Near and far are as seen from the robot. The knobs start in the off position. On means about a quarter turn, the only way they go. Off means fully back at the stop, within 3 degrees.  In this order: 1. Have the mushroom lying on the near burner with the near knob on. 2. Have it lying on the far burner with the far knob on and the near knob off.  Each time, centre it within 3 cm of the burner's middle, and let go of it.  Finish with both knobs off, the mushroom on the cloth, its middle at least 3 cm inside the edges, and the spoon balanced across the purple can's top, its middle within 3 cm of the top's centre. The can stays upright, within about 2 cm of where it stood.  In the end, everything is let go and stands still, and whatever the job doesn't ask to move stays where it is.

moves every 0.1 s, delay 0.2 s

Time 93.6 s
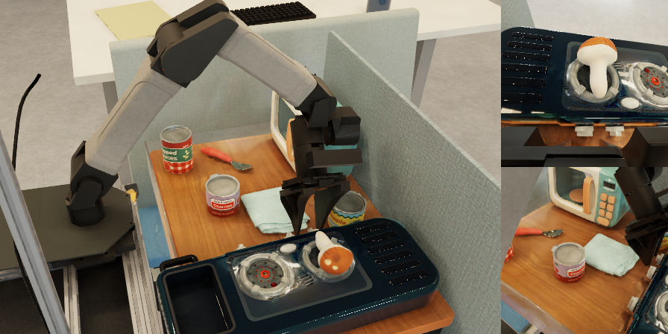C538 R528667417512570429406484469042

hold
hold
hold
hold
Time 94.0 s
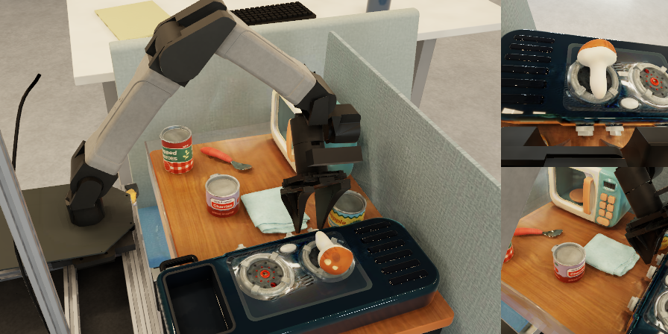C538 R528666417512570430406485469042

R505496502502500493500
R509493505504500486500
R510492505504500482500
R514492507505500479500
R517495507504500477500
R517497505504501477500
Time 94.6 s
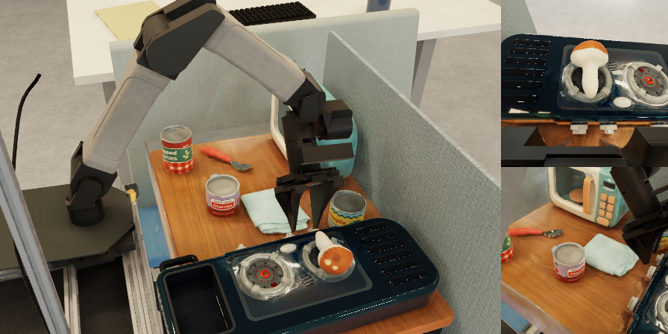C538 R526664418519571432405495468042

R517498504503501477500
R518496503503502476500
R517495502501502476500
R516495500500502476500
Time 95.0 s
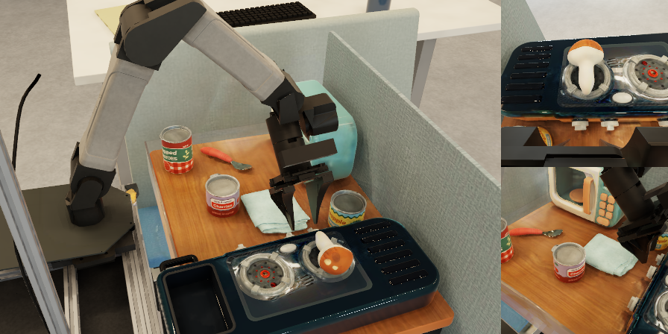C538 R526664419530570435406511469042

R516495499497503477500
R515495498496504478500
R516495497494505479500
R514494496493506479500
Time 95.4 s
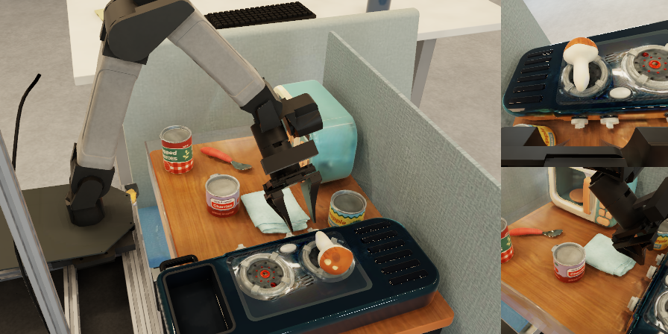C538 R526665419540564435408526469042

R513494495493507480500
R512495495493507481500
R509498493493506484500
R505502492492506487500
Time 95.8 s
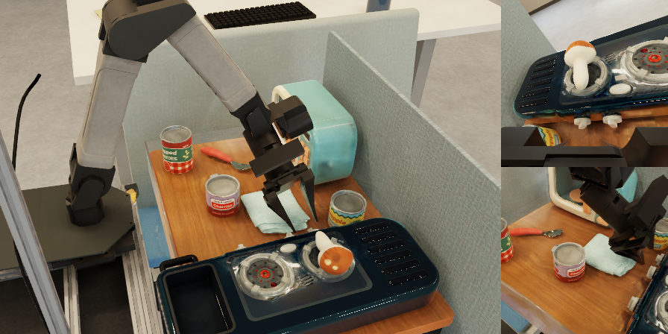C538 R527665420547555431412538471042

R503504492493505491500
R502505493495504494500
R502507494496503496500
R500509494496503498500
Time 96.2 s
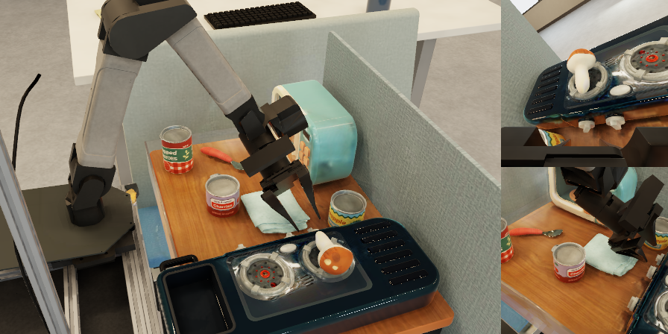C538 R528663419550548428416546472042

R500509494496502499500
R500509495496502499500
R499508496497502500500
R499505497
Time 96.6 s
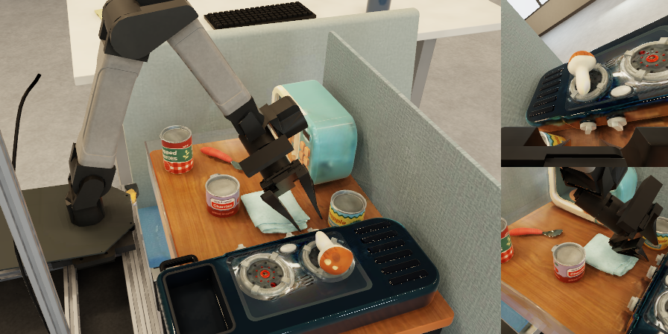C538 R529664419550546426416547472042

R500501499
hold
hold
hold
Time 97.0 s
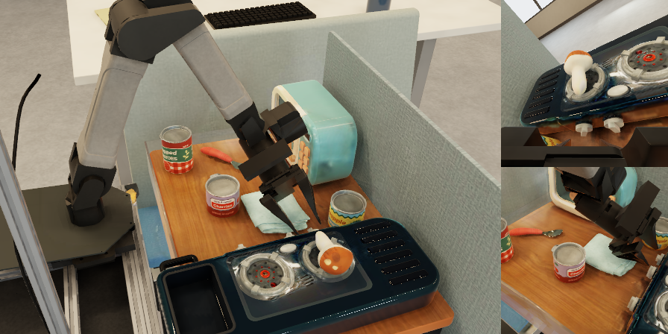C538 R528665418549544425416546473042

hold
R503501496500499500493
R505501492500499500493
R505501489
R504502488
